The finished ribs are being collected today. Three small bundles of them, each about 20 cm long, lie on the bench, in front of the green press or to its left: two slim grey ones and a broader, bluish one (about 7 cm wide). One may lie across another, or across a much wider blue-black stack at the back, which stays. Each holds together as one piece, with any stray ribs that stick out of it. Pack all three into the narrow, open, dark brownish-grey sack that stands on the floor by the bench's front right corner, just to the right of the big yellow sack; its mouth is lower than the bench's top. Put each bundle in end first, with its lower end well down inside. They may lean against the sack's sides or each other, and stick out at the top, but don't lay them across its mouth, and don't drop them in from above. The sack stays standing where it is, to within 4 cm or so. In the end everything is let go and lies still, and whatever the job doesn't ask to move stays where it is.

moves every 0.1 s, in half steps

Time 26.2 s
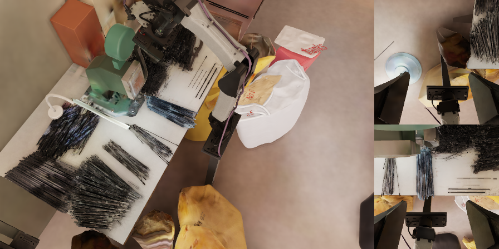C564 R480701417458589520543500590087 L401701258458588521545500589087

R501496494507490503482
R502492489512480504482
R505486482519468506489
R505474477527460510500
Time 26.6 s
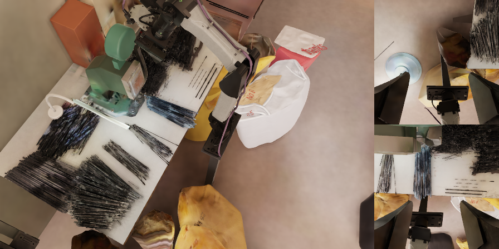C564 R480702416458589519535496594070 L401701258458588521545500589087

R504470475534454513500
R500472476536450513500
R498482477534450510500
R495490476535452507500
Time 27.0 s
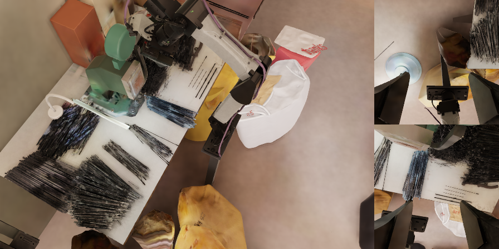C564 R481701411450584520513484598070 L401701258458588521545500589087

R494498475533452506500
R495502472532450504500
R494506475532452504500
R494508475534452503500
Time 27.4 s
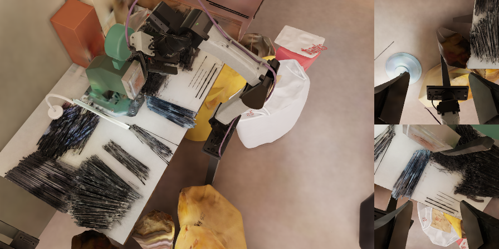C564 R481704405446583516488473595070 L401701258458588521545500589087

R492514474533452501500
R490516475533452501500
R488518476533452501500
R488520476533452501500
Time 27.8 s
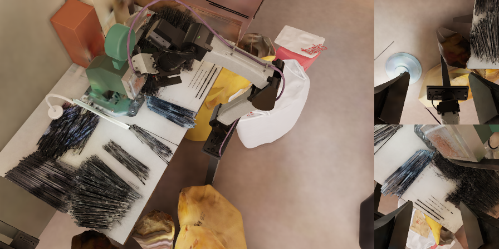C564 R481710399445583512463463585070 L401701258458588521545500589087

R488520476531452502500
R488522476531454502500
R487522478531454502500
R485524476531452502500
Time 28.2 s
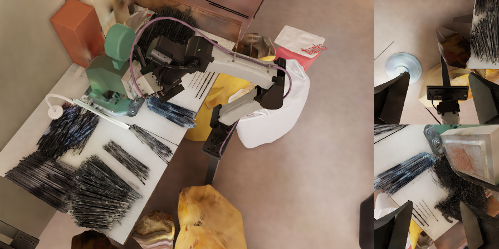C564 R480717394446584508442456568070 L401701258458588521545500589087

R484524477531452502500
R485524476530452501500
R483524476531454502500
R483526476530454504500
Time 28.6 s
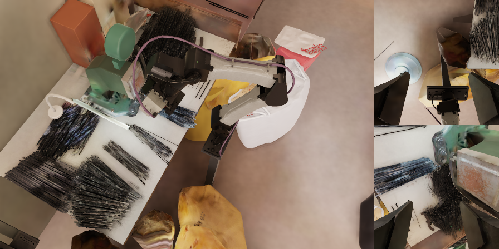C564 R479725388448585505425451545070 L401701258458588521545500589087

R484528474530454504500
R484526474530454504500
R484526474530452504500
R482526474528452502500
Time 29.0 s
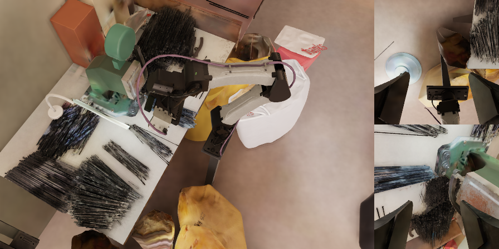C564 R478732383450587502415451519070 L401701258458588521545500589087

R483528476528452502500
R483528473528452505500
R484530470527452503500
R484530470528452505500
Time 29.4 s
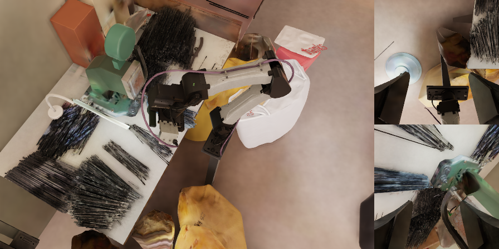C564 R477740377453588500412453491070 L401701258458588521545500589087

R481528469528452505500
R482532471530452504500
R482532471528454502500
R482536468528454502500
